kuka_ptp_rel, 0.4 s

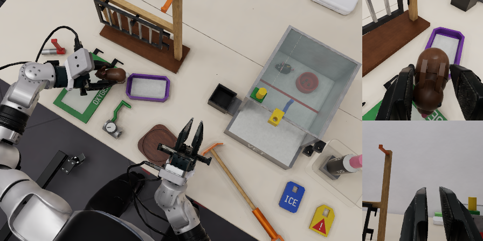R joints -21 -7 52 -4 -18 -15 -52, 286 17 200, 79 14 60, 13 -99 6, 15. L joints -11 66 1 17 -42 13 -57, 314 267 79, 64 -60 -48, -68 -73 1, 38. Camera 145 -36 849, 20 12 -97, 52 -85 0

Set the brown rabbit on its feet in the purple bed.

R: GRIP(15.3)
L: PTP_REL {A1 -12.23, A2 -4.53, A3 -8.36, A4 -0.66, A5 3.50, A6 4.73, A7 0.83}
L: GRIP(0.0)
